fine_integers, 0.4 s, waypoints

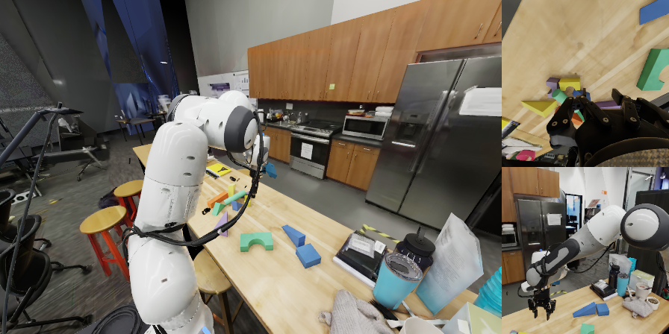R 575 93 134, -11 15 -98, -87 -48 3, 63. Camera -103 -315 688, 77 47 -44, 50 -86 -5
57488,9303,13372,-26349,15582,2616,6290

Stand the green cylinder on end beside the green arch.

63157,22793,10340,-28960,9008,3991,6284
